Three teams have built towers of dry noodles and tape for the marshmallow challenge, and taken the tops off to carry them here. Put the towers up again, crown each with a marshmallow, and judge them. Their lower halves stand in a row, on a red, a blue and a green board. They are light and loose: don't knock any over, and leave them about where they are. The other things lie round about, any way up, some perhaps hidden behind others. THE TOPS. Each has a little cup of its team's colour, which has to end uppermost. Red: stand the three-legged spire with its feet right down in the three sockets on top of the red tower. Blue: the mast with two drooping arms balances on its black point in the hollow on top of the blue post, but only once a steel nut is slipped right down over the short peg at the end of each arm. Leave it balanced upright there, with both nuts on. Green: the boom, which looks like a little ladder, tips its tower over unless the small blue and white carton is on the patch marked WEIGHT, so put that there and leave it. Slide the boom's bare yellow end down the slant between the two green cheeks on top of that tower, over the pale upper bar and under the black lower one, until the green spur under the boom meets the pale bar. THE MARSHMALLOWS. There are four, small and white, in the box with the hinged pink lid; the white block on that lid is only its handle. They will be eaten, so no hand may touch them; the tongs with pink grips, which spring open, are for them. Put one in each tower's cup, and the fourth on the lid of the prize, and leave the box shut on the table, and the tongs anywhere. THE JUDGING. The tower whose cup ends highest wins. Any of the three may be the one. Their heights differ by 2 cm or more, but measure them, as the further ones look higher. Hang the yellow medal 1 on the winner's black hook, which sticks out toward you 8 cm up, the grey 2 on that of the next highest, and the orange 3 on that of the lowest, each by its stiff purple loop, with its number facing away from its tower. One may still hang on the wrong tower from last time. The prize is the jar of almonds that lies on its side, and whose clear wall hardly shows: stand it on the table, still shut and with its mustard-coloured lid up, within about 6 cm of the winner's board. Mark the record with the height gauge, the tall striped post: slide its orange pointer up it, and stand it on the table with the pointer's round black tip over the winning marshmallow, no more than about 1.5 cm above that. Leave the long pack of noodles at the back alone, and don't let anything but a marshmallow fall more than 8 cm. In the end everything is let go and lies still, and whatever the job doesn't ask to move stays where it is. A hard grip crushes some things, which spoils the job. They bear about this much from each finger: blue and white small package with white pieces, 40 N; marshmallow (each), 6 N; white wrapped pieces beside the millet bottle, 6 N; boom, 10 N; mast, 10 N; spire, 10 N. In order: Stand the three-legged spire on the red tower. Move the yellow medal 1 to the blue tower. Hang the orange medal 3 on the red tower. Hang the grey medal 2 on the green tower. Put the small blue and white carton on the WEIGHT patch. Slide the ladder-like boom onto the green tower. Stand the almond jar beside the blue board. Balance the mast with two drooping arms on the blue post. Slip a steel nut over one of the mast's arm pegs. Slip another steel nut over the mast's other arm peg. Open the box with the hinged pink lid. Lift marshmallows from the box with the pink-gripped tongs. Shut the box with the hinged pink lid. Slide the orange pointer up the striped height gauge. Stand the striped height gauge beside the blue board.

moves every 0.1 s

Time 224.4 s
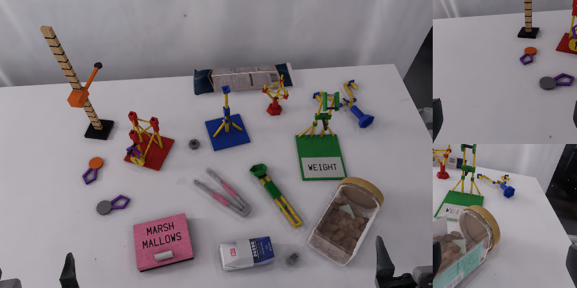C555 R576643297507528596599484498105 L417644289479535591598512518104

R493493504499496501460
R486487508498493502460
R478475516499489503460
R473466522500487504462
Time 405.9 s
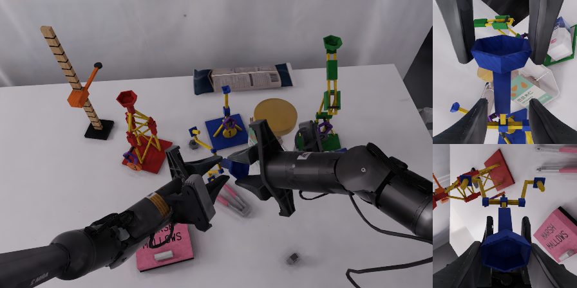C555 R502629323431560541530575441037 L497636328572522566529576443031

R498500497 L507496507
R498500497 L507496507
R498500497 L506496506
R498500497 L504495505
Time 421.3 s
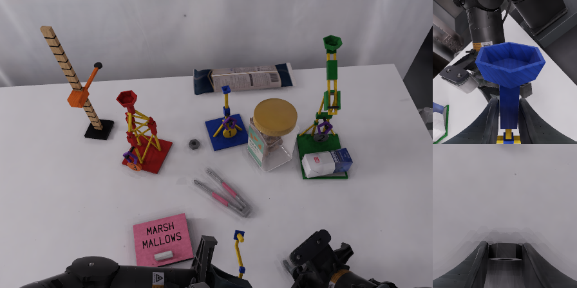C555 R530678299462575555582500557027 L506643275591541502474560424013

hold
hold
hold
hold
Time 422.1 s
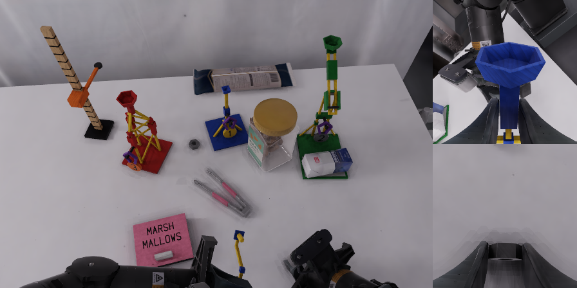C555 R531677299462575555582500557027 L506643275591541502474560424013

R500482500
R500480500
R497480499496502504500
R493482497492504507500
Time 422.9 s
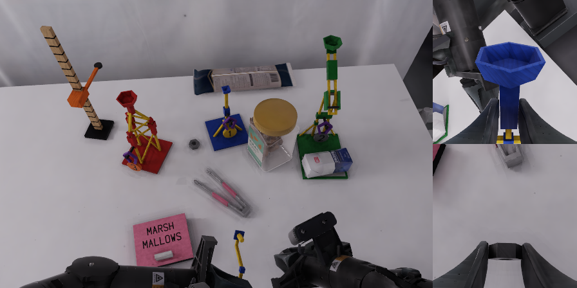C555 R523663296452577543586530542027 L506643275591541502474560424013

R479469493471519522500
R482467494471519520500
R485463496471520517500
R487462498471520515500
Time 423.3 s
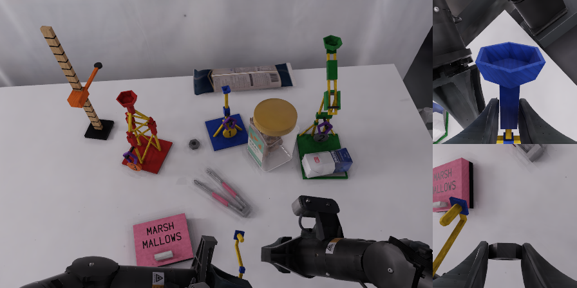C555 R516652294443577528582557508027 L506643275591541502474560424013

R487464499469520512500
R486467498467519510500
R483476494466514507500
R481485490466510505500
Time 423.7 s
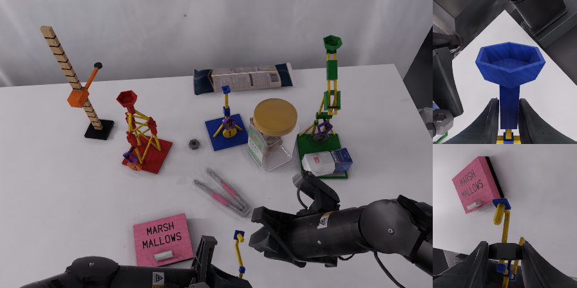C555 R510641292439578512573562473027 L506643275591541502474560424013

R482497492471505503500
R483503495476503503500
R488510503485502501500
R493514510492502501500
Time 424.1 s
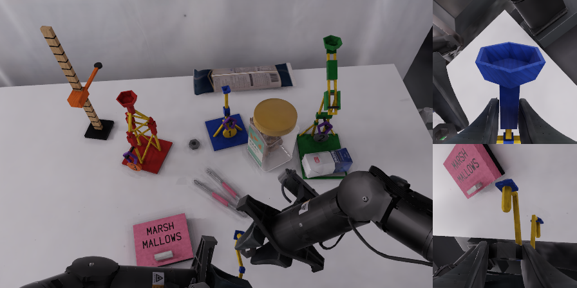C555 R505641291438578496572555457027 L506643275591541502474560424013

R497511510496502500500
R499506507
R500502505
R500501505
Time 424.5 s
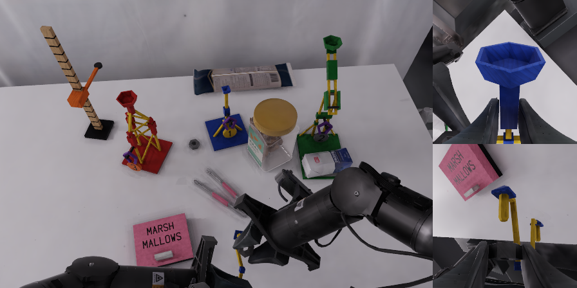C555 R505643291438578494572554456027 L506643275591541502474560424013

R500501505
R500501505
R500501505
R500501505
R500501503
hold
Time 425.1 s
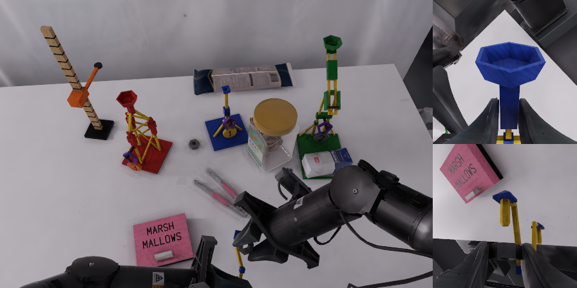C555 R505643293438578495571554455027 L506643275591541502474560424013

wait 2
R500502503
R499504504501500501500
R499505505
R499505504
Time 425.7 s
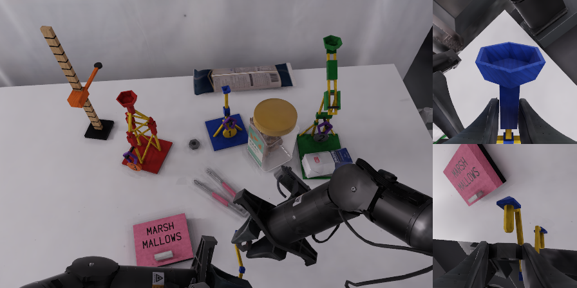C555 R504644294437577496570555455027 L506643275591541502474560424013

R499506502
R500507502
R501506500
R501504499
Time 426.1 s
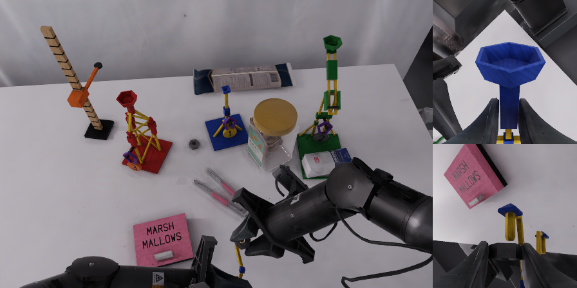C555 R503645295436577496570556456027 L506643275591541502474560424013

R501503498
R501503498
R501503498
R501503498
R501503498
R501503498
R501503498
R501502498
R501502498
hold
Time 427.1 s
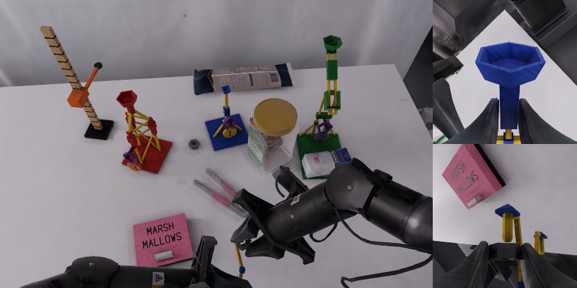C555 R504646295437577496571555455027 L506643275591541502474560424013

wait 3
R500502501
R500504503
R499506505
R499507507
R499507507
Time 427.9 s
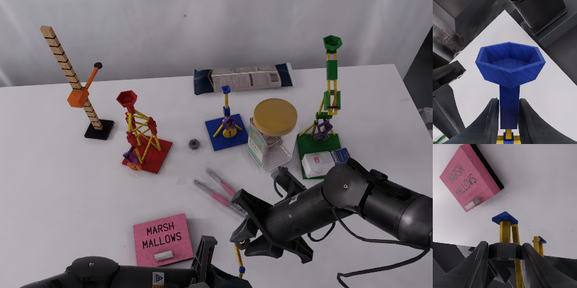C555 R503648296437577495571555455027 L506643275591541502474560424013

R499506507
R499505506
R499504506
R499503505
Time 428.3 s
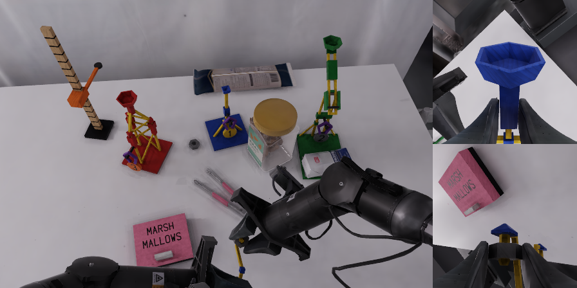C555 R503650298437577495571555455027 L506643275591541502474560424013

R499503505
R499501503
R499500502
hold
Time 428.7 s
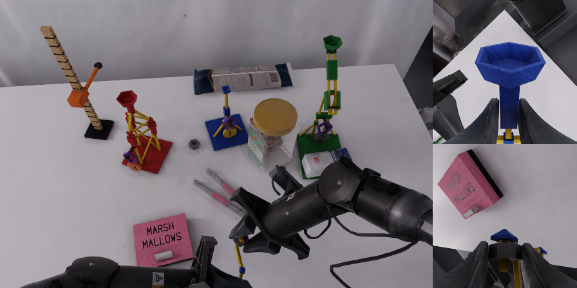C555 R503651298437577495571555455027 L506643275591541502474560424013

R499499502
hold
hold
hold
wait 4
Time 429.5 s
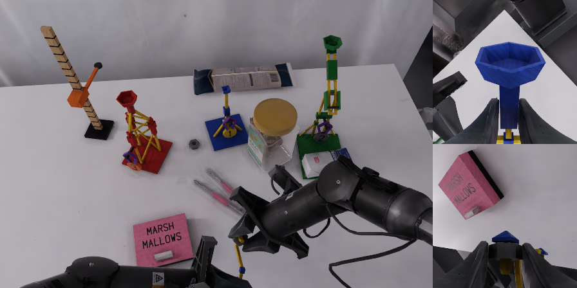C555 R503651299437577495570555455027 L506643275591541502474560424013

hold
hold
hold
R501500500500501500514
R501500500500501500511
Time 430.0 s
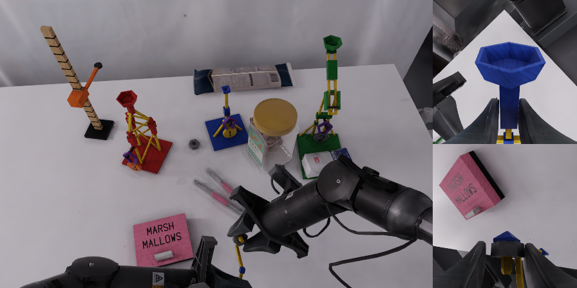C555 R503651299437577496570555455035 L506643275591541502474560424013

R500500499500501500506
R500500499
hold
hold
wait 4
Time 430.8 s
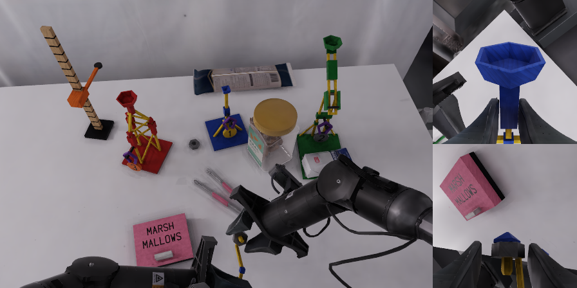C555 R503651299437577496570555455038 L506643275591541502474560424013

hold
hold
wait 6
R507492499 L499500502500499500500
R513484498500499500500 L499499504500498500500
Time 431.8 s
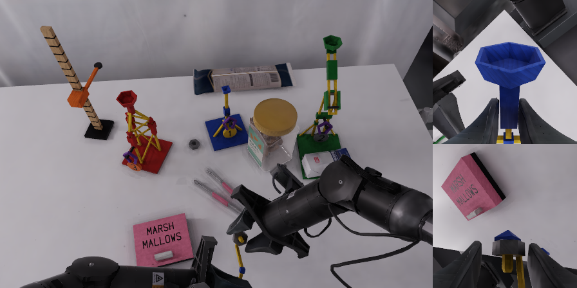C555 R503649299436577497569556454038 L506643275591541502474560424013

R519478500500498498500 L496498509498495499500
R521477502501497496500 L494498514495492499500
R513486510503496491500 L489498523491486498500
R505496517506495487500 L485497529488481497500
